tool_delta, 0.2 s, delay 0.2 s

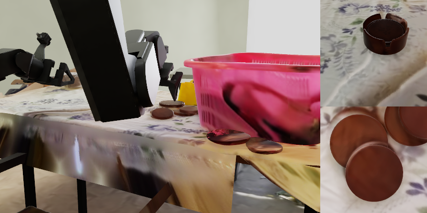R -6 176 974, 17 86 47, 93 2 -37, 99. L -301 143 1046, 45 40 80, 87 1 -49, 100. Camera 250, 0 21 98, 100 0 0

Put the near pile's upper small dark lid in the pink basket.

R500504507498499498500 L500500500500500500499
